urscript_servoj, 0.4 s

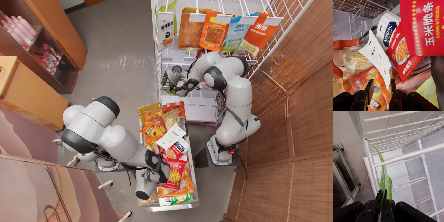R joints 23 32 6 -124 -36 167 -7, 518 -86 119, 24 4 -97, 90 -37 21, 4. L joints -86 14 -36 -150 70 124 -77, -73 30 167, 64 -28 -72, -70 18 -69, 33. Camera -244 9 1275, 42 -3 -91, -5 -100 1
servoj([0.3941, 0.5661, 0.1109, -2.1585, -0.6298, 2.9153, -0.1245]) # right
rq_move(244) # right
servoj([-1.4995, 0.2427, -0.6261, -2.6247, 1.2218, 2.1595, -1.3355]) # left
rq_move(160) # left

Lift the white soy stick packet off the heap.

rq_move(255) # right
servoj([-1.5359, 0.3595, -0.5758, -2.5882, 1.3494, 2.0637, -1.4548]) # left
rq_move(161) # left
